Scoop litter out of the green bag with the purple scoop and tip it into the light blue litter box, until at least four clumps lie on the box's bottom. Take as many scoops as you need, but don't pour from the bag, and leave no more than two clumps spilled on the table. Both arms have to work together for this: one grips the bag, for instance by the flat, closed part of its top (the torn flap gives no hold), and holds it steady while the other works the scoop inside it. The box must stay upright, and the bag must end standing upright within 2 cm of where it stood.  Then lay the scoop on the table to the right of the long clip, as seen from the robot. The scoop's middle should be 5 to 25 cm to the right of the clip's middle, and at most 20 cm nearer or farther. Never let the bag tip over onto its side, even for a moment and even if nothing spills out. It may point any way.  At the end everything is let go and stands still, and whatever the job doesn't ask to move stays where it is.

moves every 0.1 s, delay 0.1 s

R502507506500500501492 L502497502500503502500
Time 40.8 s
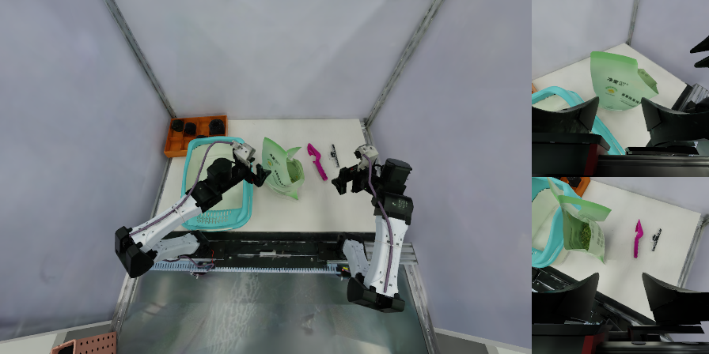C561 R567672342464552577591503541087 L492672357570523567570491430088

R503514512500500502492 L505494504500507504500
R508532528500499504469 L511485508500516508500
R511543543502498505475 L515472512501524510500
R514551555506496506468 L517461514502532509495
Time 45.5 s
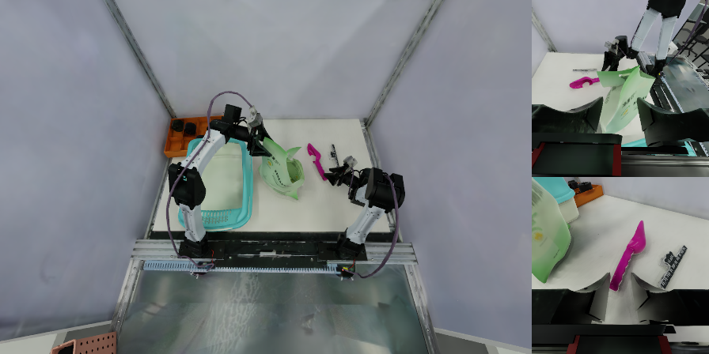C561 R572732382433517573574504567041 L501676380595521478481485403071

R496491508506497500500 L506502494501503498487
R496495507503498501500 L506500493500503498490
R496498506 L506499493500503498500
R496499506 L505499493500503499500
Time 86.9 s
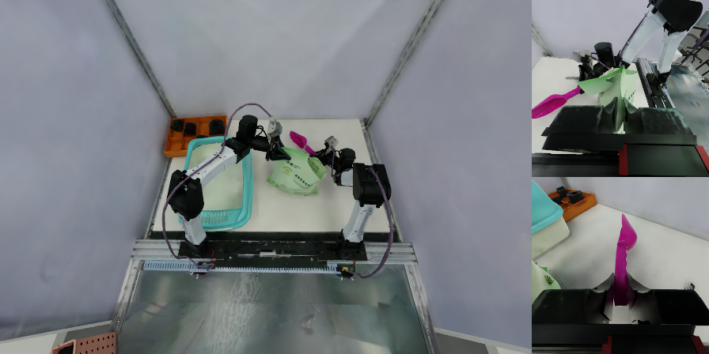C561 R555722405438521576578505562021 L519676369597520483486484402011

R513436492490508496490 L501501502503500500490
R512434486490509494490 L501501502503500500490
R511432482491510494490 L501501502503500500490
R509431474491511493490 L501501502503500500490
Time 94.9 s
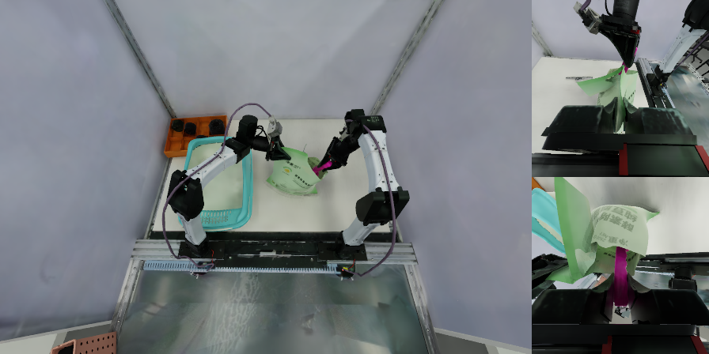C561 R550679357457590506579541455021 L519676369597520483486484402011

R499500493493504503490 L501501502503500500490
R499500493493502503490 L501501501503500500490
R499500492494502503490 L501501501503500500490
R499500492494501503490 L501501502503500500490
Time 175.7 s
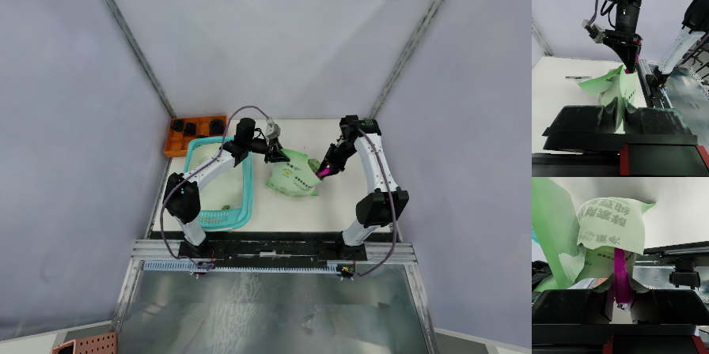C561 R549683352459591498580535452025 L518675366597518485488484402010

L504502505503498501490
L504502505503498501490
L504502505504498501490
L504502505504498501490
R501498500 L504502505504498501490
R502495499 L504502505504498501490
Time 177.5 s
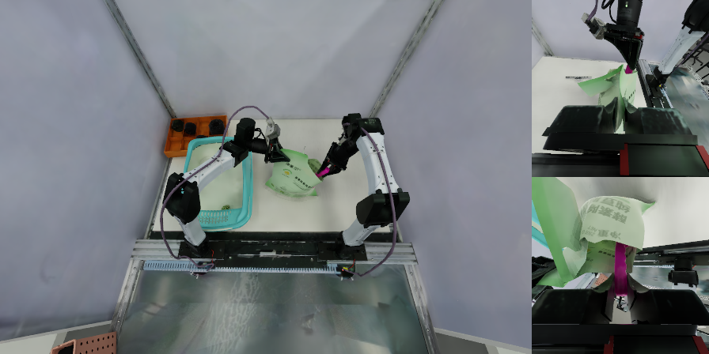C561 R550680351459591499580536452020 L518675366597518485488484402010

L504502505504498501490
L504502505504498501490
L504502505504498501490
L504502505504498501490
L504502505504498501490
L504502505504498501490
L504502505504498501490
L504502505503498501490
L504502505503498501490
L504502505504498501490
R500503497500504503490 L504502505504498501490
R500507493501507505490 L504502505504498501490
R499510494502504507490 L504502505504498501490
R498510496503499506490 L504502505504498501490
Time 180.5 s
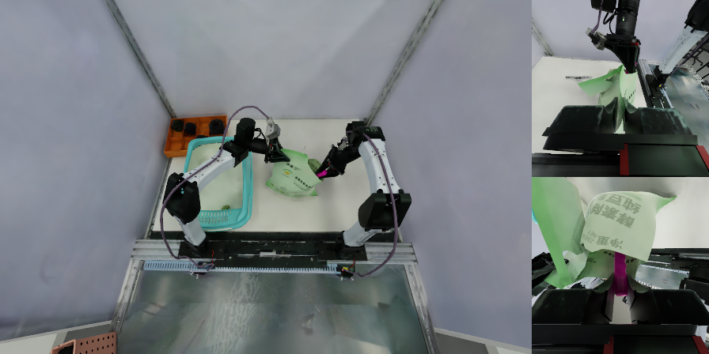C561 R547684352444583501575551457020 L518675366597518485488484402010

R504507496520464490490 L504502505504498501490
R505507497512477493490 L504502505504498501490
R504506499500497497490 L504502505504498501490
R504506501490512500490 L504502505503498501490
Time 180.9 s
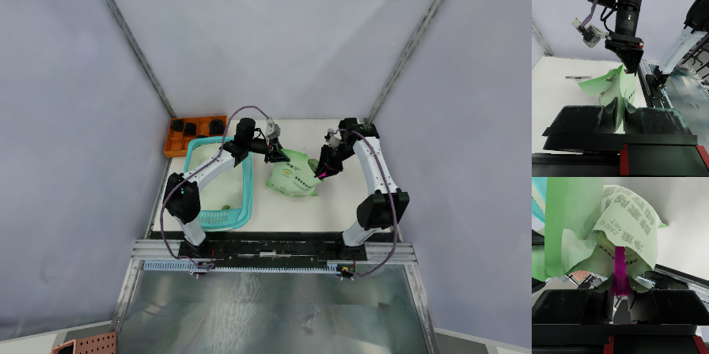C561 R547685351449586500586551495020 L518675366597518485488484402010

R503506502478530504490 L504502505503498501490
R502506503469545508490 L504502505504498501490
R501507503466549510490 L504502505504498501490
R500507502466548509490 L504502505504498501490
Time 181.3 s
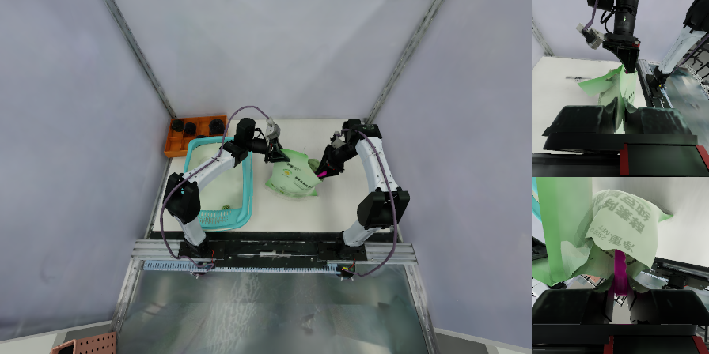C561 R547685352443582500578554467020 L518675366597518485488484402010

R498506501476532505490 L504502505504498501490
R498506500486519501490 L504502505504498501490
R498506498499500496490 L504502505504498501490
R499508497508486493490 L504502505504498501490
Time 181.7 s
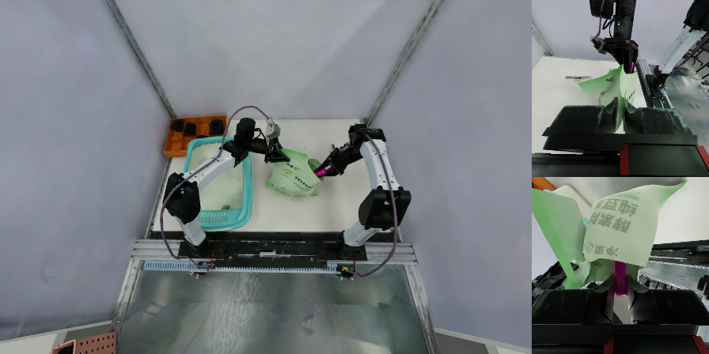C561 R547685354435576501558550435020 L518675366597518485488484402010

R499508496521469489490 L504502505503498501490
R499508495531454486490 L504502505504498501490
R500508496533450486490 L504502505504498501490
R503508496532452487490 L504502505504498501490
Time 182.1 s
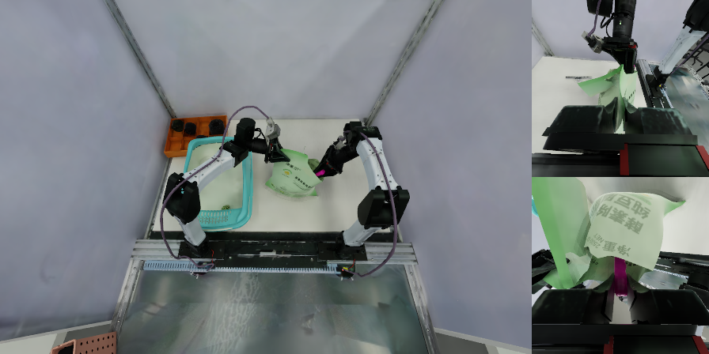C561 R545685353440580499574556463020 L518675366597518485488484402010

R504507497522466490490 L504502505504498501490
R505507497513479493490 L504502505504498501490
R505506499499500497490 L504502505504498501490
R505505501488516500490 L504502505503498501490
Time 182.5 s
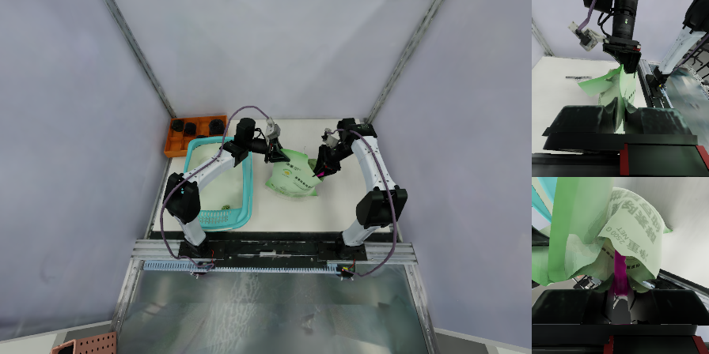C561 R545686352445583499583555500020 L518675366597518485488484402010

R504505500487517500490 L504502505504498501490
R503505500488514499490 L504502505504498501490
R501506498492508499490 L504502505504498501490
R500506497494505499490 L504502505504498501490
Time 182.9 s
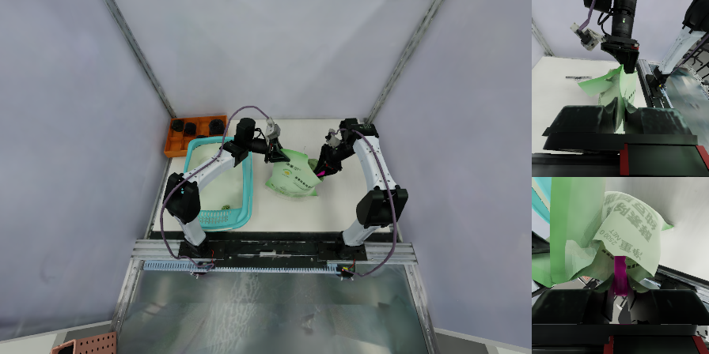C561 R546686353444583500582556488020 L518675366597518485488484402010

R501506497495503498490 L504502505504498501490
R501506497495503498490 L504502505504498501490
R501506497496502498490 L504502505504498501490
R501507497496501498490 L504502505503498501490
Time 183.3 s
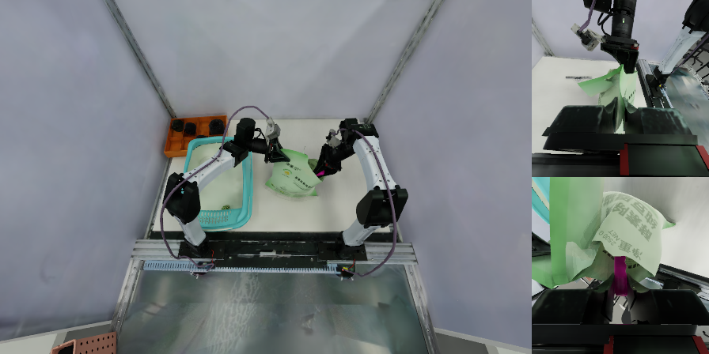C561 R546686353443582500581556484020 L518675366597518485488484402010

R502506497497500498490 L504502505504498501490
R503506498498500498490 L504502505504498501490
R503506499498500497490 L504502505504498501490
R503505498 L504502505504498501490
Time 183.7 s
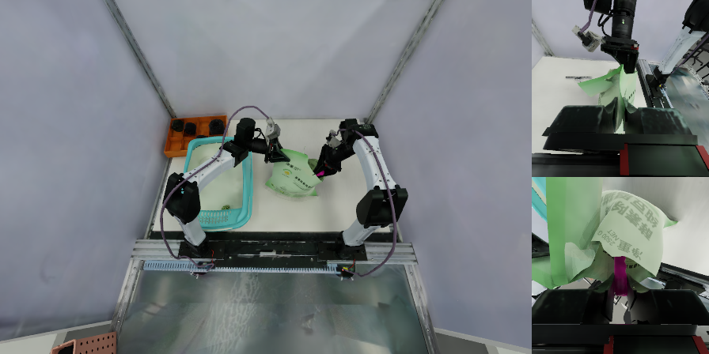C561 R545686353442582499581557482020 L518675366597518485488484402010

R503505499 L504502505503498501490
R503505499 L504502505504498501490
R503505500 L504502505504498501490
R503504500 L504502505504498501490
R503504500 L504502505504498501490
R503504500 L504502505504498501490
R503504501 L504502505504498501490
R503504501 L504502505504498501490
R503504501 L504502505503498501490
R503504501 L504502505503498501490
R503504505492511501490 L504502505504498501490
R503504509484522504490 L504502505504498501490
R502504509479529506490 L504502505504498501490
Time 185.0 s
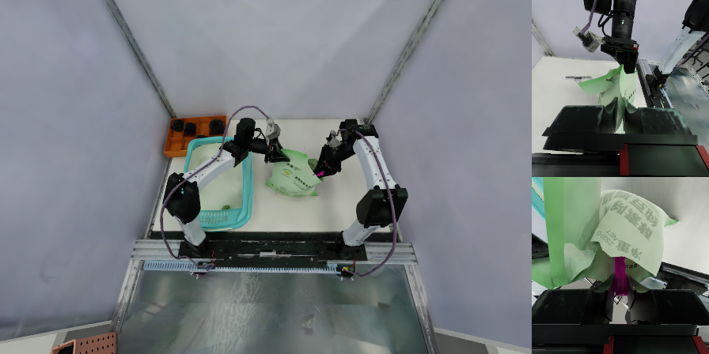C561 R545686353441581498579557478020 L518675366597519485488484402010

R501504507477531506490 L504502505504498501490
R500504506480528504490 L504502505504498501490
R500503506483524503490 L504502505504498501490
R500503506490516501490 L504502505504498501490
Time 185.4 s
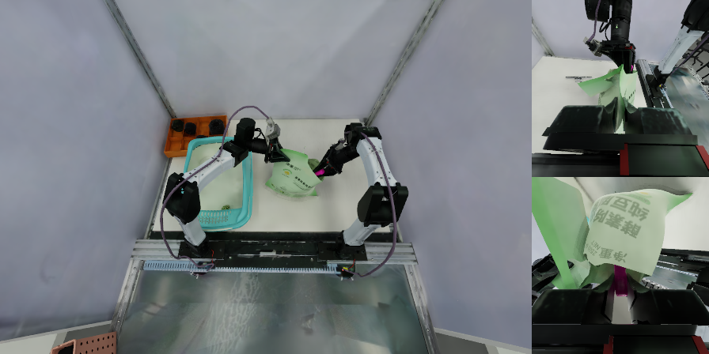C561 R545686355434575498563554445020 L518675366597519485488484402010

R500503505495510499490 L505502505504498501490
R500503504506496495490 L505502505504498501490
R500503504515484493490 L505502505504498501490
R500504502528467490490 L505502505504498501490
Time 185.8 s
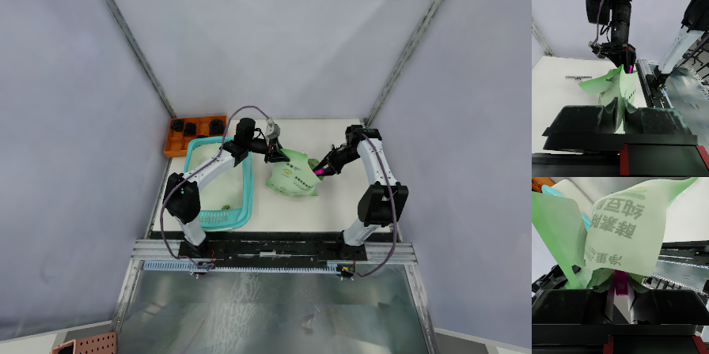C561 R544686355432573498557552436020 L518676366597519485488484402010

R499503502538454487490 L505502505504498501490
R500503501541450487490 L505502505504498501490
R502503501540452488490 L505502505504498501490
R503502502529465491490 L505502505504498501490
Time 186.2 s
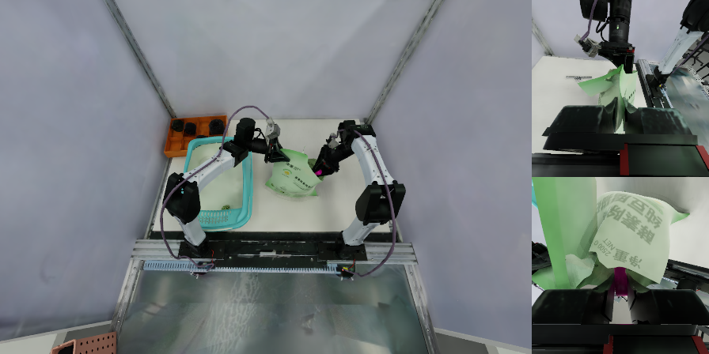C561 R543687354439579496577559476020 L518676366597519485488484402010

R504501504520478494490 L505502505504498501490
R504500506507496497490 L505502504504498501490
R503500508496510500490 L505502504504498501490
R502500510483527504490 L505502504504498501490
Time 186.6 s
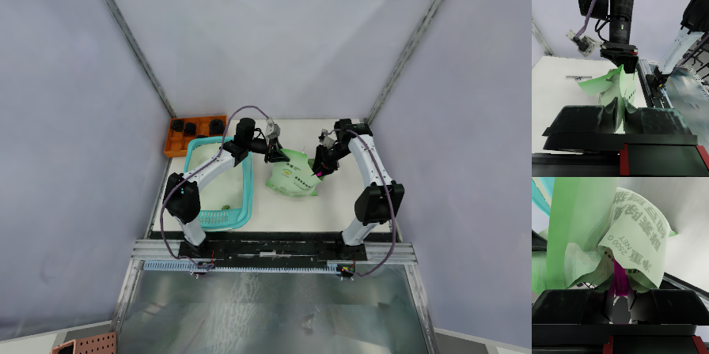C561 R543688354442581495581558499021 L518676366597519485488484402010

R502500511472541507490 L505502505504498501490
R502501511468546508490 L505502505504498501490
R501501513469545507490 L505502505504498501490
R500501512480531503490 L505502504504498501490
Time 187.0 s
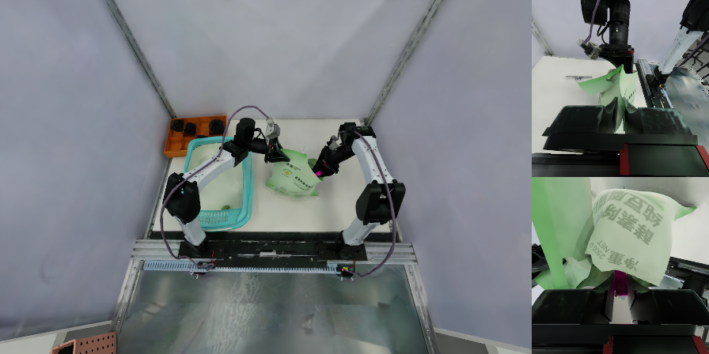C561 R543688354433574495569559458021 L518676366597519485488484402010

R500501511490519500490 L505502504504498501490
R500502509511494494490 L505502504504498501490
R499503508528475491490 L505502504504498501490
R499503507540459488490 L505502504504498500490
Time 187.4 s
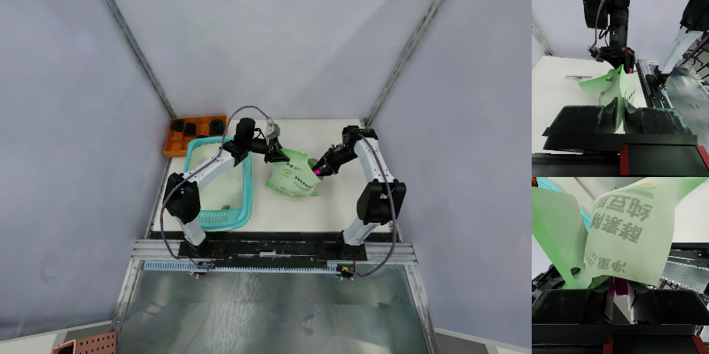C561 R542687356429571495558554439021 L518676366597519485488484402010

R498503507548450487490 L505502504504498501490
R499503508538461490490 L505502504504498501490
R499504510528474494490 L505502504504498500490
R499503512512493498490 L506501504504499500490
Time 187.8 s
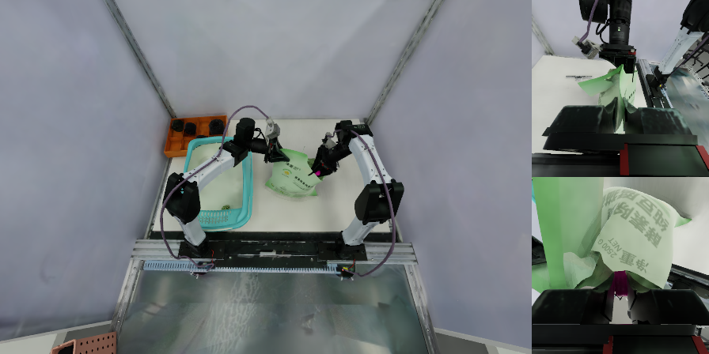C561 R542688354438578494578560481021 L518676367597519486489483402010

R499502514502505501490 L506501504504498500490
R498502514501506501490 L506501504504498500490
R498502513502505500490 L506501504504498500490
R499503513504503500490 L506501504504498500490
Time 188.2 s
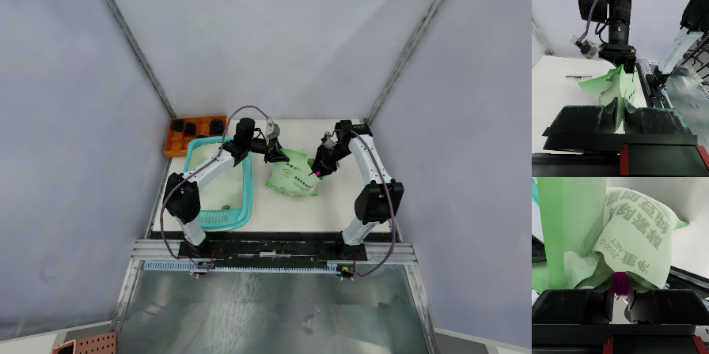C561 R542688354438578494578560482021 L518676367597519485489483402010

R499503513505502500490 L506501504504498500490
R499503513505501500490 L506501504504498500490
R499503513506501500490 L506501504504498500490
R499503513506501500490 L506501504504498500490
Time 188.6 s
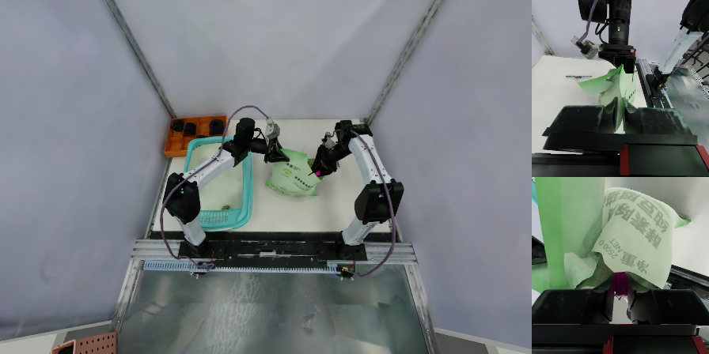C561 R542688354438578494577560480021 L518676367597519485489483402010

R499503513506501500490 L506501504504498500490
R499503513506500500490 L506501504504498500490
R499503513506500500490 L506501504504498500490
R499503513506500500490 L506501504504498500490
R499503513506500500490 L506501504504498500490
R499503513506500500490 L506501504504498500490
R499503512500508501490 L506502504504498500490
R499503511493516503490 L506501504504498500490
R498503511489521504490 L506501504504498500490
R497503512488523504490 L506501504504498500490
R495503512493517502490 L506501503505499500490
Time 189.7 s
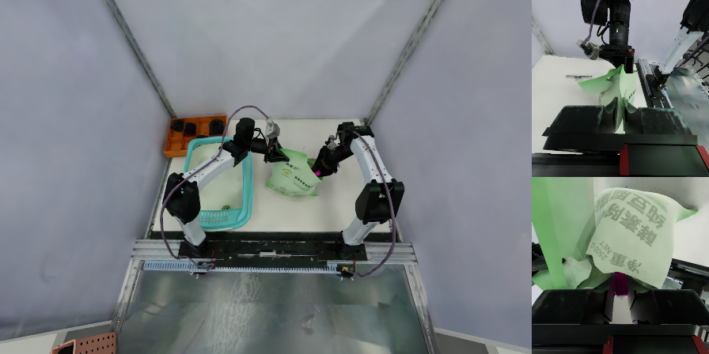C561 R542688354434575494571560464021 L518676367597519486489483402010

R495503512498511501490 L506501503505499500490
R495504512512493497490 L507501503505499500490
R495505512525478495490 L507501503505499500490
R494505511535466493490 L507501503505499500490
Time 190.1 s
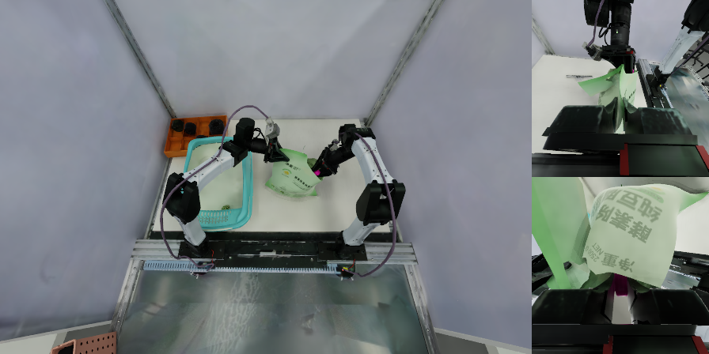C561 R541688354432573495567558454021 L517676367597519486489483402010

R492505511542458491490 L507501503505499500490
R492505511534466493490 L507501503505499500490
R492504512525476496490 L507501503505499500490
R493503511505499501490 L507501503504498500490
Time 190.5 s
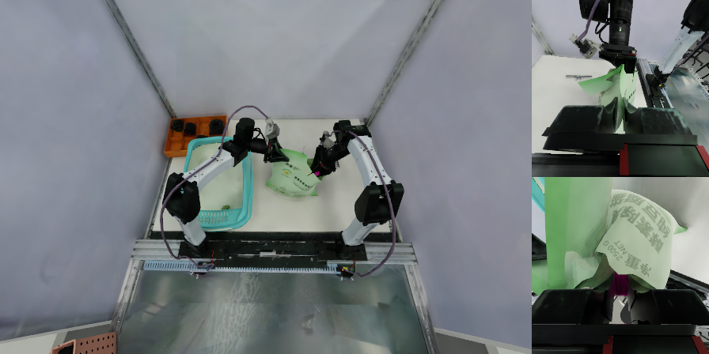C561 R541689354439579496579561490021 L517676367597519485488483402011

R492502513491516505490 L507500503505498500490
R491502515480529508490 L507500503505498500490
R491503515473538510490 L507501503505498500490
R491503515479530508490 L507501503505498500490
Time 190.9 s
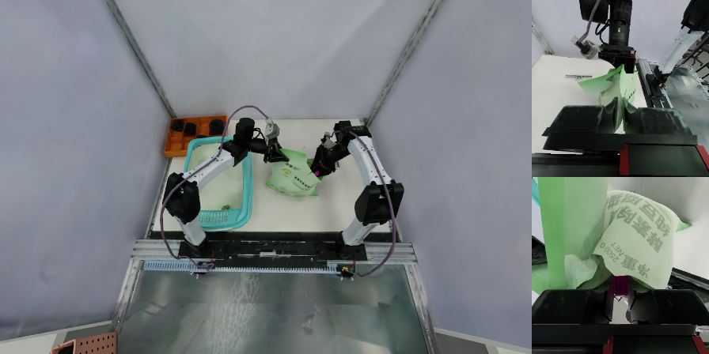C561 R540689355436577496575561475021 L517676367597519485488483402011

R491502514489520505490 L508500503505498500490
R492503512508498499490 L508500503505498500490
R492504511523481495490 L508500503505498500490
R494503508533468491490 L507500503505498500490
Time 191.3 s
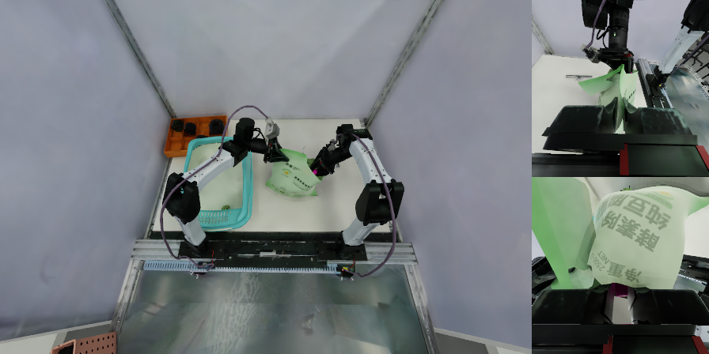C561 R539689356431572496565560453021 L517676367597519485489483402011

R494502507540461490490 L507500503505498500490
R494502508532469492490 L508501503505499500490
R493503508523478496490 L508500503505498500490
R492502509510493500490 L508500503505498500490
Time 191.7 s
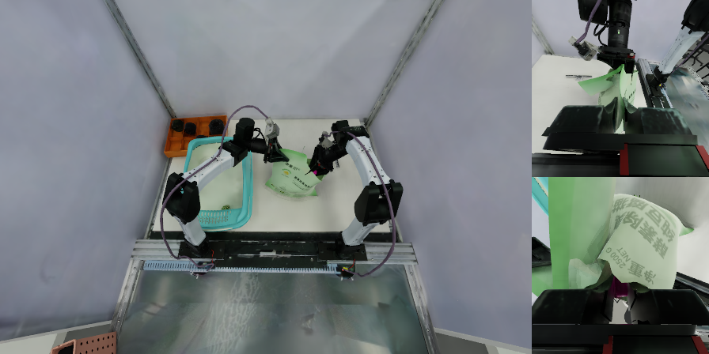C561 R539690356437578497577562485021 L517676367597519485489483402011

R492502510500504503490 L508500503505498500490
R492501510499505503490 L508500503505498500490
R492501510500504503490 L508500503505498500490
R492502510502502502490 L508500503505498500490
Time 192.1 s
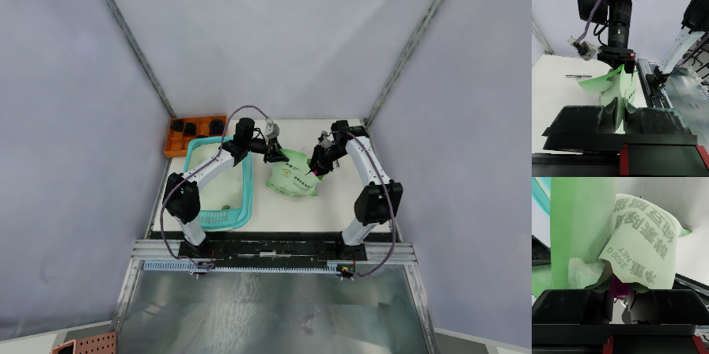C561 R539690356437578497577562485021 L517676367597519485489483402011

R492502509503501502490 L508500503505498500490
R492502509503501502490 L508500503505498500490
R492502509503500502490 L508500503505498500490
R493502509504500502490 L508500503505498500490
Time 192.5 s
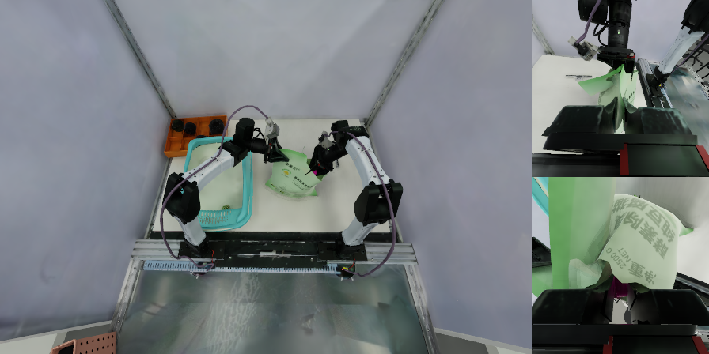C561 R539689356437578497577562483021 L517676367597519485489483402011

R493502509504500502490 L508500503505498500490
R493502509504500502490 L508500503505498500490
R493502509504499502490 L508500503505498500490
R493502509504499502490 L508500503505498500490
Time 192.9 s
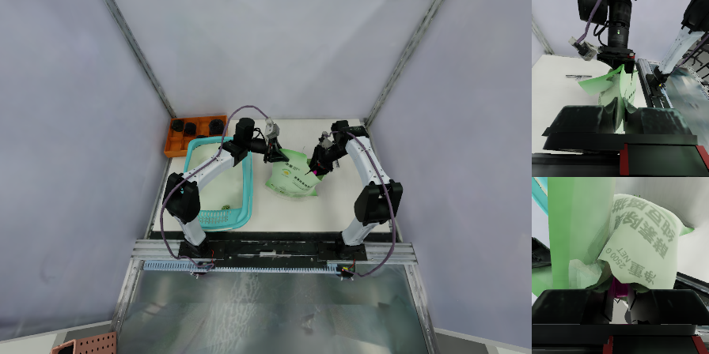C561 R539689356437578497577562483021 L517676367597519485489483402011

R493502509504499502490 L508500503505498500490
R493502509504499502490 L508500503505498500490
R497501508505499504490 L514498502505498503490
R502500507506499507490 L520495500506498505490
R510499505507499511490 L531492498507498509490
R517497502509499515490 L540489494509499512490
R521496499512497516490 L545488491510499514490
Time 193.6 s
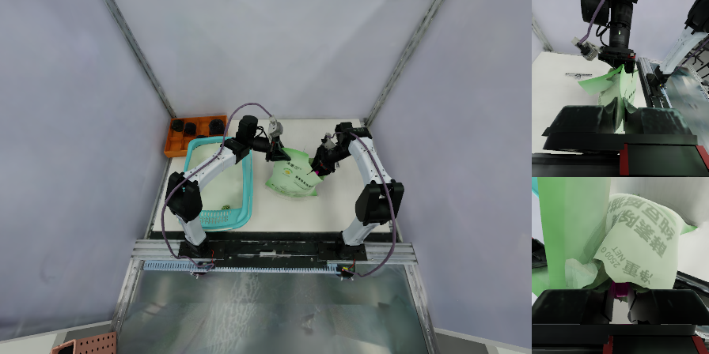C561 R541690356432573497572566478021 L520675367596524486490482402011

R522496497514496516490 L546490489511500515490
R520497494516495515490 L539494491510500512490
R518498492518494514490 L532497493510500510490
R513496494518494512490 L523500495509500506490
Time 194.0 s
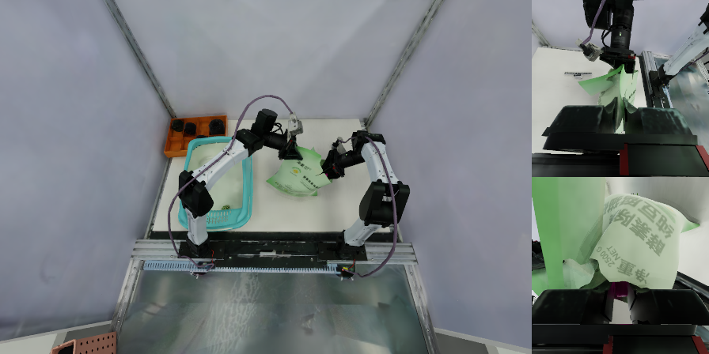C561 R550690353420560502558578477021 L531671365592538487493484401011

R510492497518494511490 L516501497508501503490
R508486501516495509490 L506504502506501500490
R508482504514497507490 L498505506504501498490
R510478504512501507490 L490507508503500496490
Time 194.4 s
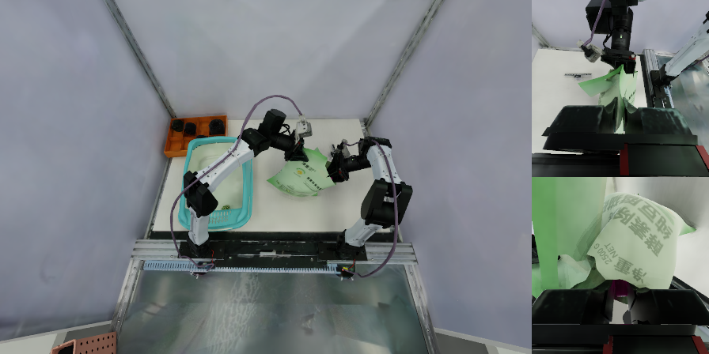C561 R554691351416555503554583486021 L535670362590541488493488401010

R513474503511504507490 L482509510502500494490
R514469501511506506490 L474511512500499493490
R514466499511508506490 L471512515499499492490
R513465494512510504490 L468514518498498491490
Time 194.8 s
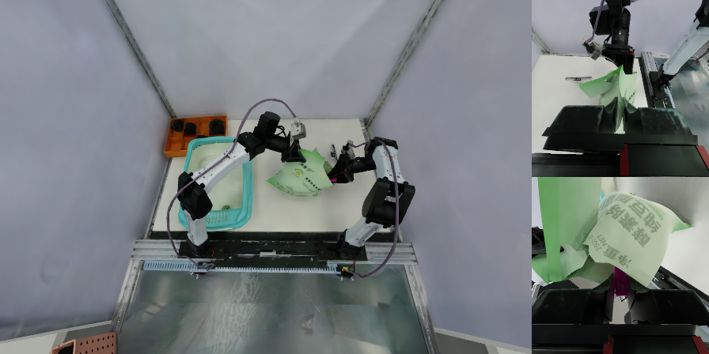C561 R558690350415552506550585483021 L532671362593534487490489401010

R514465490513512502490 L467515519498498490490
R512465485513513500490 L470515517498497491490
R508464481512514500490 L474514516498497492490
R504465481509515500490 L483511513500497495490
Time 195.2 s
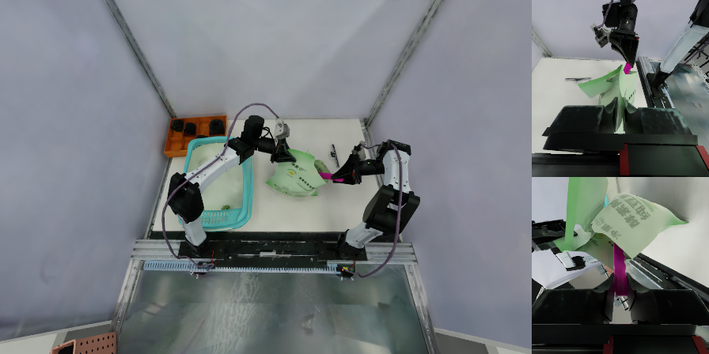C561 R563684347416551519548586480020 L523673364596523484487487402010

R502464483506516500490 L488509512500497497490
R500462485503518501490 L493507510501496499490
R498460487501520503490 L495507509501496500491
R495458485503520502490 L496506508502496501491
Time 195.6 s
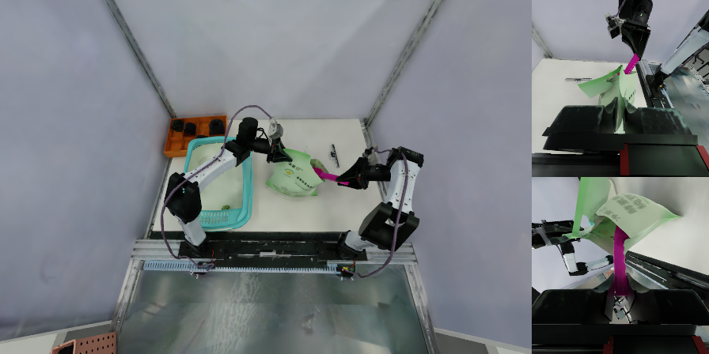C561 R565679341422555531548584474020 L520675366597519485487485402010

R493457483506519501490 L497506507502497501491
R492459480508518499490 L497506507502497501490
R492461479509518498490 L497506507502497501491
R491462480508519500490 L497506507502496501491
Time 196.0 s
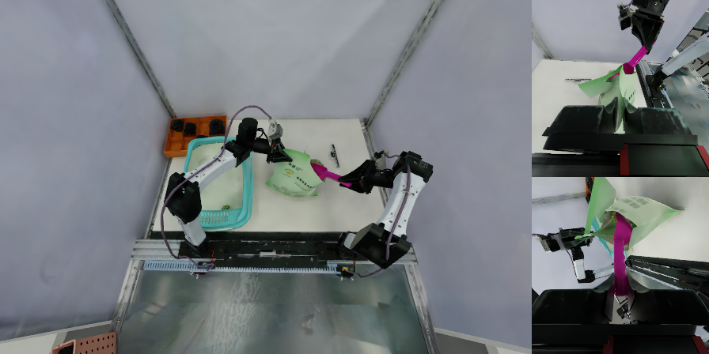C561 R564671336431556545545583465021 L520675366597518484487485402010

R489461483509520503490 L497506508502496502491
R485460484509521506490 L498505507502497502491
R483459483509522507490 L499505507502497502491
R481460481510523506490 L499505507502497502491
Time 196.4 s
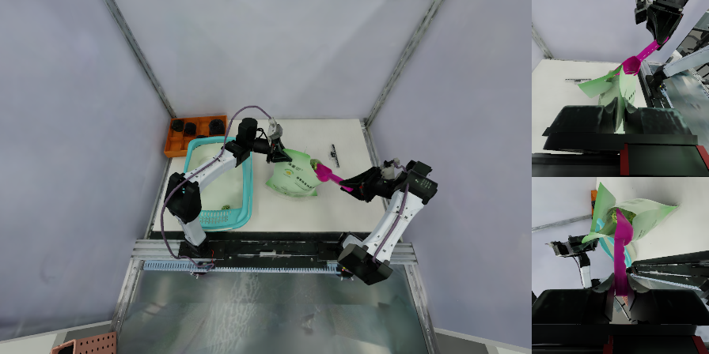C561 R562665330443558558537582456020 L520675366597518484487485402010

R479462479510524504490 L499504506502497503491
R479464478510524503490 L499504507502497502491
R478466477510524502490 L499504507502497502491
R481468480511523501490 L498505507502497502491
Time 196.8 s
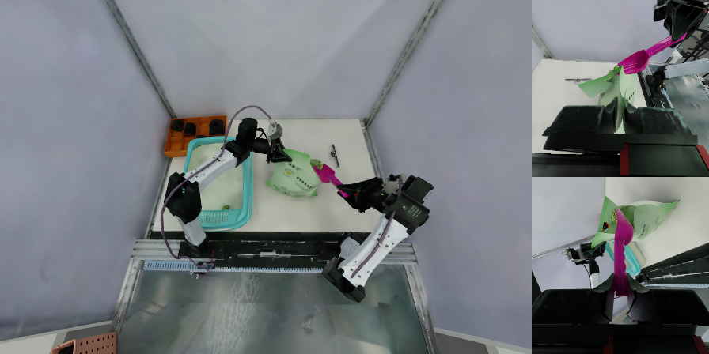C561 R556660323459556572524583450020 L520675366597518484487485402010

R483472483511521501490 L497505507502497501491
R484476486510514501490 L497505507502497501491
R486477489510510500490 L497505507502497501491
R489478494511505499490 L497505507502497501491
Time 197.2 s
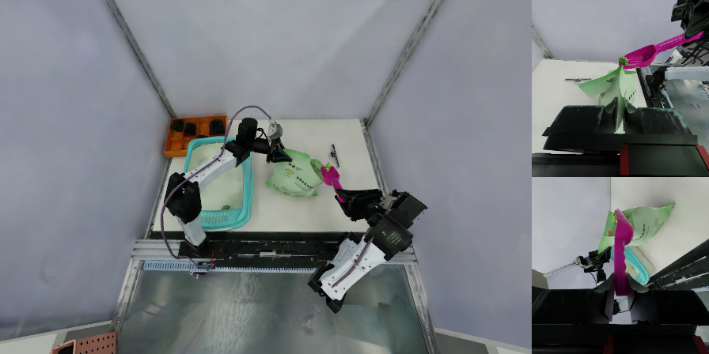C561 R553657319477555581511584446020 L520675366597518484487485402010

R490479496511501498490 L497505507502497501491
R489480497511498497490 L497505507502497501491
R489480497512496495490 L497505507502497501491
R489480498512496495490 L497505507502497501491
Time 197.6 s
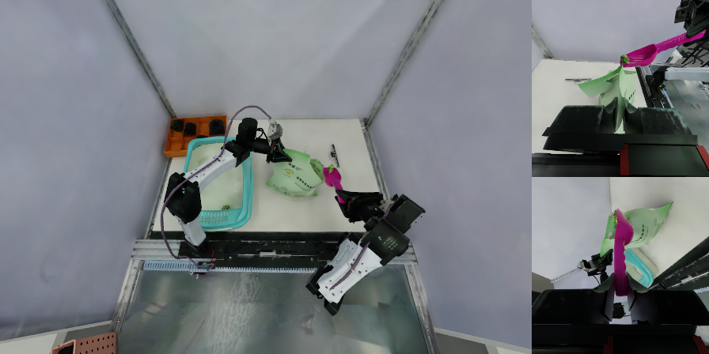C561 R554657318481555581505583445020 L520675366597518484487485402010

R489480498512496495490 L497506507502497501490
R489480498512495495490 L497505507502497501491
R491484499510495496490 L497505507502497501491
R494489501507496498490 L497505507502497501491
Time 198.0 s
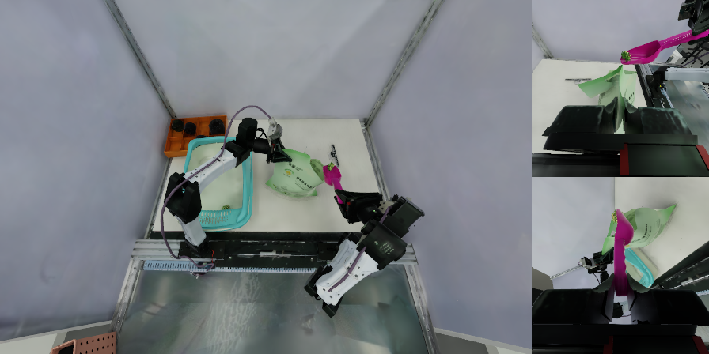C561 R552654317482551584509586450020 L520675366597518484487485402010

R497494502504497500490 L497505507502497501491
R499497501 L497505507502497501491
L497505507502497501491
L497505507502497501491
